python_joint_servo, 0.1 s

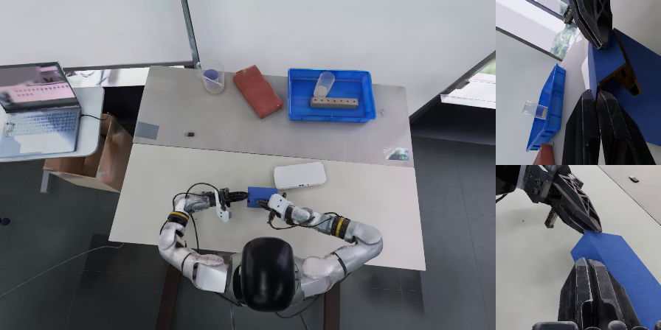R joints -61 -73 83 -35 65 0 -2, 231 4 127, 34 83 -44, 93 -38 0, 0. L joints -30 52 -37 23 8 -66 -19, 255 52 119, 19 -97 -12, -50 1 -87, 2. Camera 43 50 1084, 32 0 -95, 3 -100 1
right.servo_j([-1.066, -1.277, 1.451, -0.618, 1.135, -0.001, -0.036])
right.gripper.move(0.000)
left.servo_j([-0.529, 0.909, -0.654, 0.399, 0.138, -1.157, -0.325])
left.gripper.move(0.002)

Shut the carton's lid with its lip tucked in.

right.servo_j([-1.048, -1.259, 1.467, -0.585, 1.109, -0.005, -0.029])
left.servo_j([-0.530, 0.908, -0.664, 0.401, 0.133, -1.165, -0.329])
left.gripper.move(0.000)
